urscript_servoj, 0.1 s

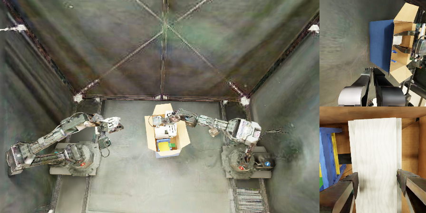R joints -25 15 5 13 54 -39, 163 -20 124, -4 32 -95, 99 13 0, 41. L joints 33 -39 36 -15 61 117, 112 213 272, 9 -56 -82, 13 -81 57, 0. Camera -234 23 1239, 44 -1 -90, 2 -100 1
servoj([-0.4422, 0.2532, 0.0958, 0.2296, 0.9354, -0.6784]) # right
rq_move(57) # right
servoj([0.5678, -0.6811, 0.6288, -0.2682, 1.0571, 2.0453]) # left
rq_move(255) # left

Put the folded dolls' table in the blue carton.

servoj([-0.4386, 0.2643, 0.1006, 0.2236, 0.9367, -0.6799]) # right
rq_move(255) # right
